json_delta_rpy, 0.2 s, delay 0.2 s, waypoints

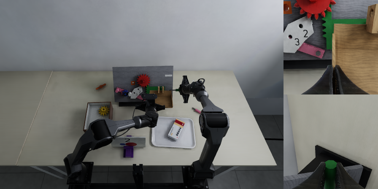R 487 -255 125, 54 18 -82, -83 -6 -55, 15. L 378 -58 139, 80 4 -60, 3 -100 -2, 4. Camera -168 -41 1030, 56 3 -83, 4 -100 -1

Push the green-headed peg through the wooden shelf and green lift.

{"right": {"position": {"x": 5.3, "y": -3.6, "z": 6.5}, "rotation": {"roll": 0.3, "pitch": -1.3, "yaw": -1.0}, "grip": 0.00}, "left": {"position": {"x": 10.1, "y": -21.3, "z": -35.2}, "rotation": {"roll": -1.6, "pitch": 1.1, "yaw": 1.5}, "grip": 0.00}}
